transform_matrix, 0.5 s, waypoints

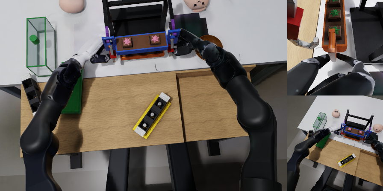R 624 -98 72, -5 74 -67, 100 4 -4, 7, tips -4 100 166, -3 128 181, -15 93 120, -33 96 122, -55 97 120. L 618 98 76, -10 -73 -67, 97 -23 11, 9, tips 0 116 157, 0 149 166, 8 104 106, 27 105 107, 46 109 109. Camera 223 20 1014, 23 -2 -97, -7 -100 0
right matrix: 0.004 0.999 -0.055 0.624 0.674 0.037 0.738 -0.098 0.739 -0.040 -0.673 0.072; gripper: 0.007; thumb: -0.004 0.100 0.166; index: -0.003 0.128 0.181; middle: -0.015 0.093 0.120; ring: -0.033 0.096 0.122; little: -0.055 0.097 0.120
left matrix: 0.232 0.968 -0.097 0.618 0.642 -0.227 -0.732 0.098 -0.731 0.107 -0.674 0.076; gripper: 0.009; thumb: 0.000 0.116 0.157; index: 0.000 0.149 0.166; middle: 0.008 0.104 0.106; ring: 0.027 0.105 0.107; little: 0.046 0.109 0.109

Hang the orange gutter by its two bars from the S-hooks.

right matrix: -0.003 0.999 -0.054 0.614 0.669 0.042 0.742 -0.096 0.743 -0.034 -0.669 0.082; gripper: 0.000
left matrix: 0.239 0.967 -0.093 0.608 0.638 -0.229 -0.735 0.099 -0.732 0.117 -0.672 0.086; gripper: 0.000; thumb: 0.000 0.115 0.157
